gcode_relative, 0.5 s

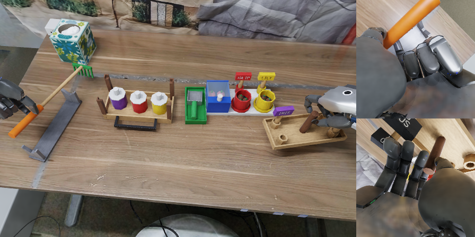R 555 -278 154, 3 51 -86, 94 28 20, 19, tips -74 148 233, -74 178 230, -92 134 186, -105 129 162, -108 128 139. L 472 510 149, -40 -71 -59, -6 66 -75, 17, tips -69 147 217, -68 177 218, -36 153 135, -15 153 131, 1 157 123. Camera 98 48 786, 54 7 -84, 12 -99 0

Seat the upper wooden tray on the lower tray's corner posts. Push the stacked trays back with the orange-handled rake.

T1 G91 G1 X13.3 Y112.0 Z26.2 A0.5 B-0.4 C-3.0 S0.0
T2 G91 G1 X-82.9 Y-32.0 Z75.3 A1.7 B13.6 C5.9 S0.0
